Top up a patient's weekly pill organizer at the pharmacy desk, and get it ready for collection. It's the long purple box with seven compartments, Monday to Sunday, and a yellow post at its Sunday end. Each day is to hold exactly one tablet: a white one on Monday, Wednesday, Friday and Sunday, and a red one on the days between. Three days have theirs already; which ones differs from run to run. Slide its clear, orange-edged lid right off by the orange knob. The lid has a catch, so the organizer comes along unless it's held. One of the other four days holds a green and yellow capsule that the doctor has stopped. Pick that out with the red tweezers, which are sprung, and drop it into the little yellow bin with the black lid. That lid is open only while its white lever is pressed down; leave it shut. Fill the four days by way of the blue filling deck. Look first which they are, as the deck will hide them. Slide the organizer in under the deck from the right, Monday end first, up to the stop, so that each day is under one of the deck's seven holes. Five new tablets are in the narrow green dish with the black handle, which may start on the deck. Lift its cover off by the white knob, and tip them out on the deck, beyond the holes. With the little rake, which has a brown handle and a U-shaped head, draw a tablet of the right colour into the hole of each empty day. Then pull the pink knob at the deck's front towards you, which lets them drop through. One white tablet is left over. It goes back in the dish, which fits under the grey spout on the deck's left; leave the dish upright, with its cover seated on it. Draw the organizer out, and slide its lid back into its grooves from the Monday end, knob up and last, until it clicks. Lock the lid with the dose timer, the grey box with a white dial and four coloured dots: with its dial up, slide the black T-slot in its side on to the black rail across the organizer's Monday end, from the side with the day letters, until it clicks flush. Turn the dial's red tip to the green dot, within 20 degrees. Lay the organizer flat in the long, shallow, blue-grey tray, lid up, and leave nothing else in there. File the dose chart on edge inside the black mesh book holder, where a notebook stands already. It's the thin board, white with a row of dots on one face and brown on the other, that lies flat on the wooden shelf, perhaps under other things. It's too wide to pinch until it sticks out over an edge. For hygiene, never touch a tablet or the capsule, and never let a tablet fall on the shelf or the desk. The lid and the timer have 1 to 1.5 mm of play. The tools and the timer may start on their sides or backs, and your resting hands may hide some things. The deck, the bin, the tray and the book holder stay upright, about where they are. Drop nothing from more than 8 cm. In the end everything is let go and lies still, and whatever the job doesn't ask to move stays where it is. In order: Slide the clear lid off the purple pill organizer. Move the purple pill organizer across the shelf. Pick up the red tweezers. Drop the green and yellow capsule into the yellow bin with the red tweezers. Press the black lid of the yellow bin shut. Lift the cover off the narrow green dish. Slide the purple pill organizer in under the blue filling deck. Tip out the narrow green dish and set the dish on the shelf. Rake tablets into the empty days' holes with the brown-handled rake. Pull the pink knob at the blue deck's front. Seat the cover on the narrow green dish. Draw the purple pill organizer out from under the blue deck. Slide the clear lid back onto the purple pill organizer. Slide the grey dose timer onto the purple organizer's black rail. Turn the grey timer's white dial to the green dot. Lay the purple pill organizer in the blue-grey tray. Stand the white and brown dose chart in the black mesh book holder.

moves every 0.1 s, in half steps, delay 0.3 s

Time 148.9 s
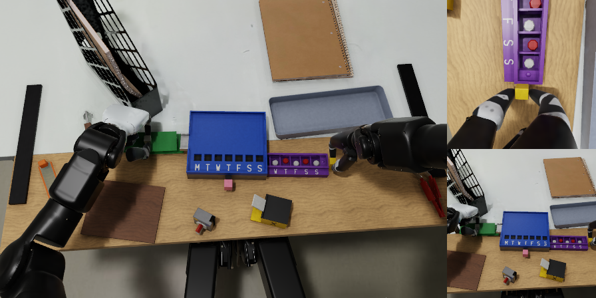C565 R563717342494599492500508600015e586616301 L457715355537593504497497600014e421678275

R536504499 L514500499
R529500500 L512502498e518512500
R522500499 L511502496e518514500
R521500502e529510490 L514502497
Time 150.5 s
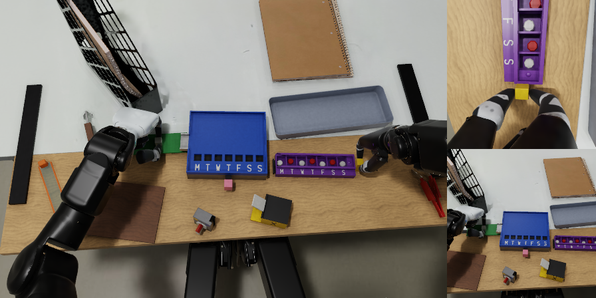C565 R577717342493599491500509600015e600618297 L462717355542591505497496600015e425682275

L498500500
hold
hold
hold
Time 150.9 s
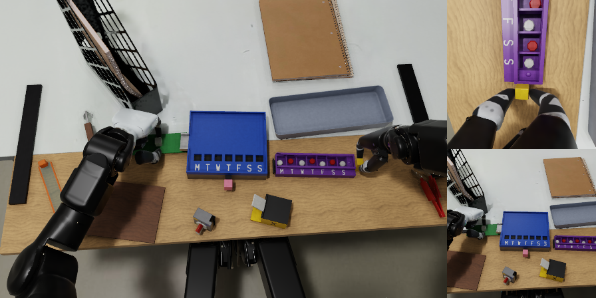C565 R577717342493599491500509600015e600618297 L462718354542590504497497600027e425682274

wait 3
R509496502500494500491 L490470500
R520492506500490500491 L484442499500502502500
R518492507500494500491 L484446503
R520494506500490502491 L468464503509512506500
R519496504500482502491e532514487 L449484490513524512500
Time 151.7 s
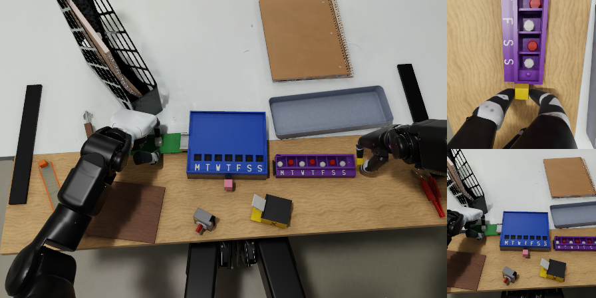C565 R577717342494599491497509600015e600618297 L461716353543590502497499600027e424682274

R526496505500480500491e536518485 L423496485513528516500
R531500504500484502491 L414506481512528518500
R525502501500492500491 L440506486507516513500
R519498502500490500491 L440506486506516511500e447464478
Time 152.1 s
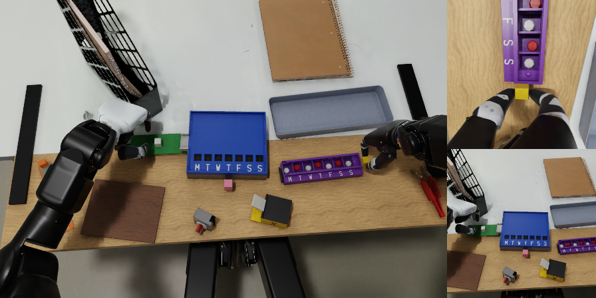C565 R580716343495599490485509598015e603619296 L455709353539592504510491599027e417677273

R517498505500482502491e520514490 L434504485511528514500e438450476
R513496505500488502491e520516490 L438506488507518515500
R523502501500490500491 L431498492509516514500
R527502501500482500491 L432494489513528516500
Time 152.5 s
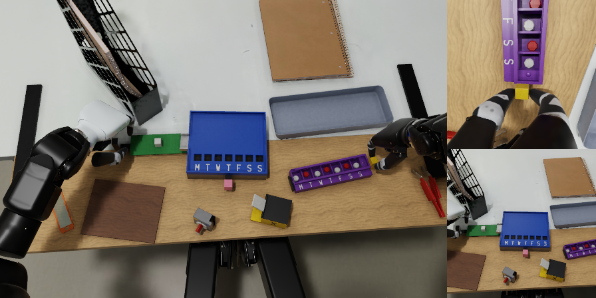C565 R585716343496599489474509596015e607621294 L445710350534594505528484595028e407673268

R524498505500480502491 L423500483514530518500e441398490
R524498507500482500491 L401498486513526522500
R516498507502490500491 L425490495509516516500
R512498508502488502491e511516494 L432488498509518516500
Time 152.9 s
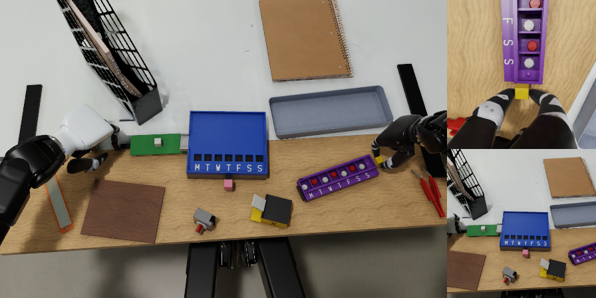C565 R589717343497599488463510592015e609624293 L435711347528596508547479586028e398664265

R515498505500480502491e511520494 L431490494514528518500
R516502501498490500491 L448494496509518516500
R519504502500496500491 L440490496511516514500
R513502503500494502491 L436494489515528513500
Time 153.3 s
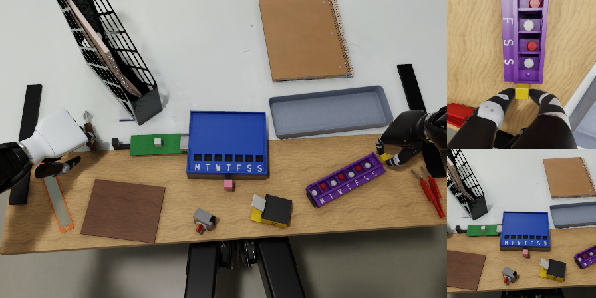C565 R591716345498599489451509587015e610626293 L422711345522597512562477575028e392649264

R509500504500496500525 L423502483514530518500
R503500504500500500525 L418504486514528520500
R498498500500500500513 L435514493513524516500e515506521
R496498501500498500505 L446528497511520512500e524520530
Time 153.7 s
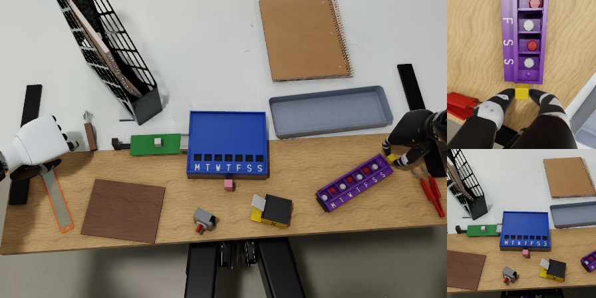C565 R595717345499599488448510585016e611628292 L411710342516597517577477560028e391644265

R496474501e514486491 L476524501504512509500
R494450499e521470485 L499514506501504506500
R480456490511502504540 L505504503
R468472482520504506540 L502504502
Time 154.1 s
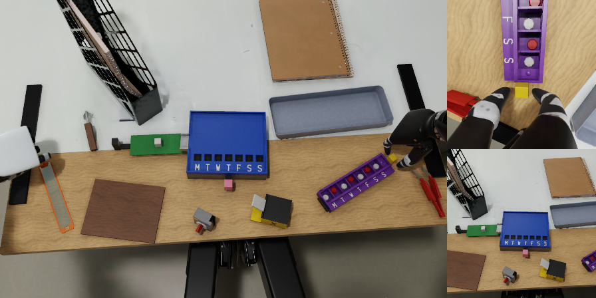C565 R596716345500599488447510584027e612628292 L397712340510597524586480546028e393644267

R444484467522500510518 L502502502
R441494463522500508505
R456496472516500507500
R462498475511500506500
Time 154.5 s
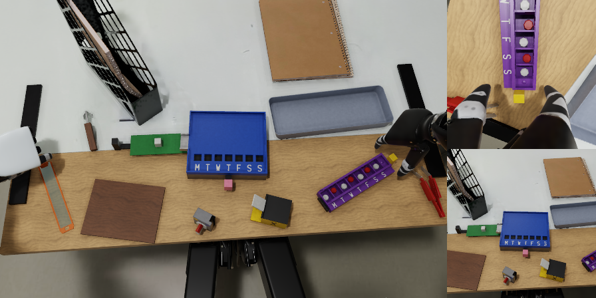C565 R590712343498600496448502585064e616623289 L397713340509597524587481545028e394645268

R467502478511500504500
R464504475509498504500 Le506492509
R473504479507500505500 Le506492511
R478506484
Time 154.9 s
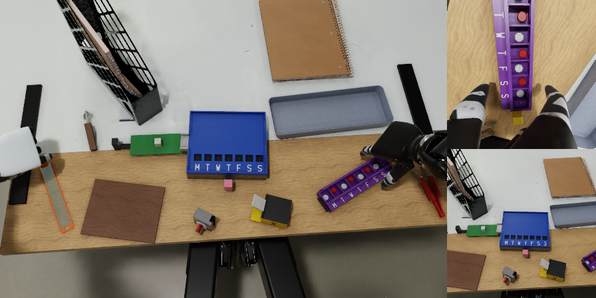C565 R581711338494600508449490585065e620622286 L397714340509597524587481545028e394645268

R481506488 L505498503
R482504490 L504500501
R482504491
R482504491
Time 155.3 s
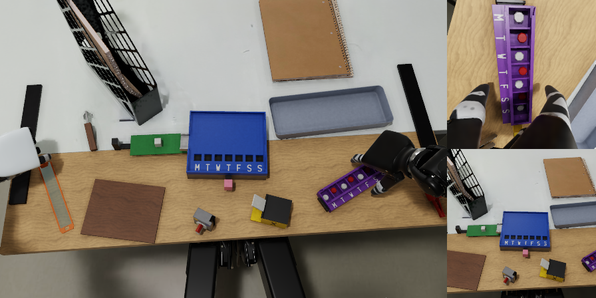C565 R576713335493599512449486585065e620623286 L397714340507597524587482545028e394644269

R482504491
R482504491
R487502495
R491500498
